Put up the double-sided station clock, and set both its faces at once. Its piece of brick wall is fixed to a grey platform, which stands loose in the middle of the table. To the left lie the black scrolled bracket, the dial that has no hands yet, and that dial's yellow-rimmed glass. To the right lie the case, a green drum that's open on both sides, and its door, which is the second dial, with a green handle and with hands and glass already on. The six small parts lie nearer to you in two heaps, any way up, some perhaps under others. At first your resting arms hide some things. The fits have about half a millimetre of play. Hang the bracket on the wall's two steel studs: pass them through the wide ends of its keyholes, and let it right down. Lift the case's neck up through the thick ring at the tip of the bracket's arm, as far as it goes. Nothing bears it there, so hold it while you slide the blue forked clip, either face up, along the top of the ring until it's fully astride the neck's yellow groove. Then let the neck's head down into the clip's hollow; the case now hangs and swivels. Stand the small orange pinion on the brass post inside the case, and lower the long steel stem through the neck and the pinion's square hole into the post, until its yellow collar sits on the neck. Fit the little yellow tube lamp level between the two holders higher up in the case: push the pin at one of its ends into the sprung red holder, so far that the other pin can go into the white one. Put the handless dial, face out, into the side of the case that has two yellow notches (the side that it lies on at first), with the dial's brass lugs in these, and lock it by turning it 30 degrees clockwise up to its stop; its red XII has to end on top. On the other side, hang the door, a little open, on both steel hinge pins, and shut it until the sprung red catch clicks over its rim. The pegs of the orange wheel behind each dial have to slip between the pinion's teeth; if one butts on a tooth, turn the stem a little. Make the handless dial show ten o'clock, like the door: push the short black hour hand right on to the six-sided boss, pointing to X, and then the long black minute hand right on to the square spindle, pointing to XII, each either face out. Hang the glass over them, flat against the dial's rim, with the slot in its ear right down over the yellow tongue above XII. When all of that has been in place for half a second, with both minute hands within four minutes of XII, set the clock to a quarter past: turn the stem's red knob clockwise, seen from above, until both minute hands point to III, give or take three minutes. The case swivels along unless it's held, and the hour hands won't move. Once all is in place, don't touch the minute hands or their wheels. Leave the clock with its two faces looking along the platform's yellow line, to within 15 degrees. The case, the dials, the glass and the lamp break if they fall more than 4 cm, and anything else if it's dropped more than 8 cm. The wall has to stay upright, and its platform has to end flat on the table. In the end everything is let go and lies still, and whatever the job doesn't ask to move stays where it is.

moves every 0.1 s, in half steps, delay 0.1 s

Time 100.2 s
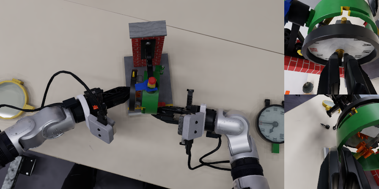C578 R503696278404522516507461592005e551675227 L493691289589523540499588452007e415669244

L512502498
L514502497
L514504497
L517504494
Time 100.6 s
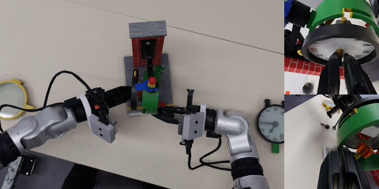C578 R504696278404522517507460592005e551675227 L494691290589522540500588452007e416670244

L519504494
R496500499 L515504493
R495500497 L511502494
R495500497 L511502494
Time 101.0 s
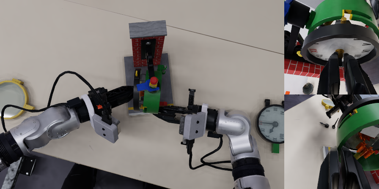C578 R504696278404522517507460591005e551675227 L495691290589522541501588452007e417671244

R495500497 L511502492
R495500497 L511502492
R496500499 L511502492
R496500499 L511502492
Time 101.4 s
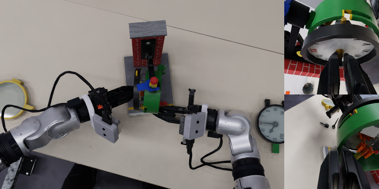C578 R504696278404522517507460591005e551675227 L495691290589522541500588452007e417671244

R496500499 L509502492
L509502492
L511502492
L511502492
L511502492
L509502492
L511502492
L505502493
L501502494
L496502493
L494502493
L493502495
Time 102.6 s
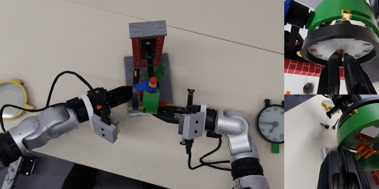C578 R503696278404522517507461592005e551675227 L494691290589522540499588453007e416670244

L491502496
R504500501 L493502495
R504500501 L495502497
R504500501
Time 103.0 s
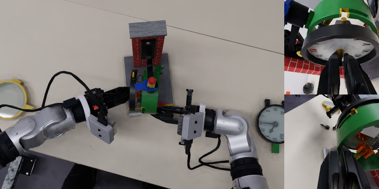C578 R503696278404521516507461592005e551676227 L493691289589522539499588453007e416669244

hold
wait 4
L502500500499500504493
L502500500500502510493
L500502502500502508493
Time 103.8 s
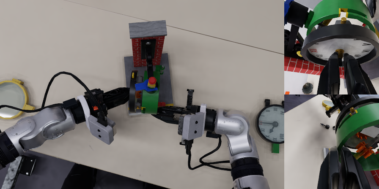C578 R503696278404522516507460592005e551675227 L493691289589524539497587452007e415669244

hold
hold
hold
hold
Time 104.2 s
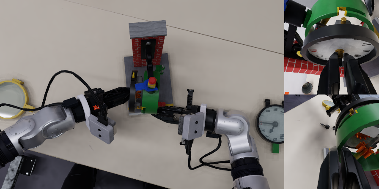C578 R503696278404522516507460592005e551675227 L493691289589526539496587452007e415669244

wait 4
L502500498
hold
hold
hold
L506500499
L510500498
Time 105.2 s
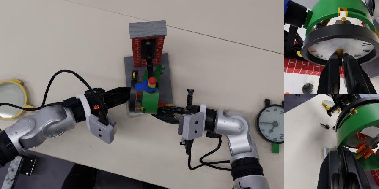C578 R503696278404522516507460592005e551675227 L493691289589526538495588452007e416669244

L514500499
L512500500
L512500500
L512500500
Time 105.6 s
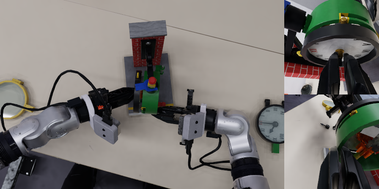C578 R503696278404522516507460592005e551675227 L495691289589526538496587451007e417670245

L510500498
L506500499
hold
hold
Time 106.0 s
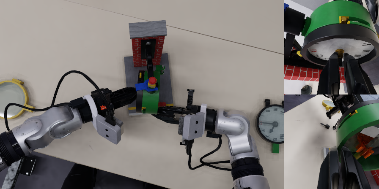C578 R504696278404522516507460592005e551675227 L497691289589526539496587451007e417670245

hold
L502498498506502501493
L502498500512502500493
L502498500522502498493
L502498498528502496493
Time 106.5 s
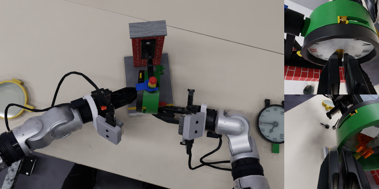C578 R504696278404522517507460592005e551675227 L497691289588525539495589455007e418671245

L502498498532500496493
L502500498534500497493
L502500498534500497493
L500500498534502497493
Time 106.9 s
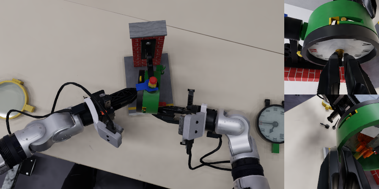C578 R504696278404522517507460592005e551675227 L497691289589514544497597475007e418672244

L500500498532502496493
L500500498532502496493
L500500498534500495493
L500500498534500497493
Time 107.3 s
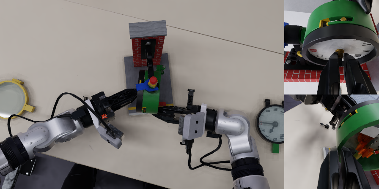C578 R504696278404522517507461592005e551675227 L497691289589506545498600491007e419674243

L500500498528500496493
L500500498522500498493
L500500498512500498493
L500500498506500499493
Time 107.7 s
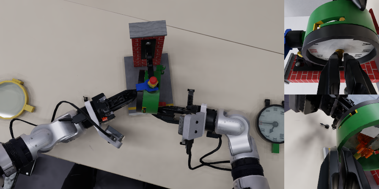C578 R504696278404522517507461592005e551675227 L497691289589497545499600508007e420675243

hold
hold
hold
R500500500500500500514
